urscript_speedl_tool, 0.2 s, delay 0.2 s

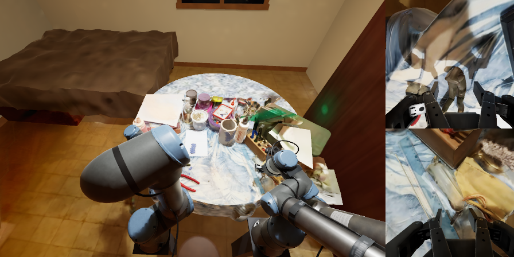R 382 884 411, 8 96 26, 96 0 -29, 49. L -187 910 508, 38 92 0, -1 0 100, 63. Camera 937, -1 77 64, 100 2 0

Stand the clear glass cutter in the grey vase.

speedl(in_tool([-0.004, 0.001, 0.002, -0.04, -0.01, 0.09]), a=5) # right
rq_move(112) # right
speedl(in_tool([-0.003, 0.000, -0.008, 0.00, 0.00, 0.00]), a=5) # left
rq_move(73) # left
